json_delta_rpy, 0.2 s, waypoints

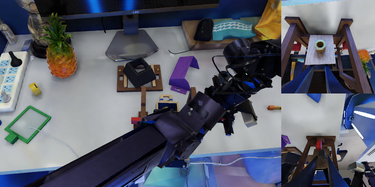R 324 -248 101, 9 39 -92, -96 27 2, 24. L 341 -162 111, 66 -18 -73, 27 96 1, 26. Camera 71 -12 607, 59 -15 -80, -25 -97 0

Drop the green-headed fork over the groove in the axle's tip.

{"right": {"position": {"x": -3.0, "y": -17.1, "z": 27.6}, "rotation": {"roll": -1.4, "pitch": -0.8, "yaw": -0.4}}, "left": {"position": {"x": -26.5, "y": 15.6, "z": 27.0}, "rotation": {"roll": -0.1, "pitch": 2.0, "yaw": 1.7}, "grip": 0.28}}
